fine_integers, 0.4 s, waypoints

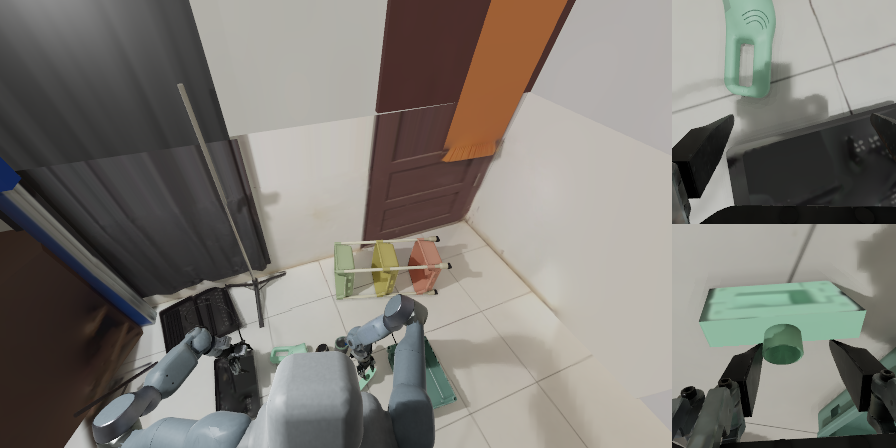R 308 -219 77, -26 -21 -94, 65 -76 0, 52. L 366 334 202, 0 -51 -86, -100 0 0, 97. Camera -81 -24 1550, 70 -5 -72, -6 -100 1
30750,-21935,7714,28052,10275,-4864,5169,36599,33383,20183,19147,-19232,5301,9735

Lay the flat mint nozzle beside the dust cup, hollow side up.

31134,-20891,9408,29296,7419,-5228,5208,36613,33394,20176,19153,-19237,5303,9738
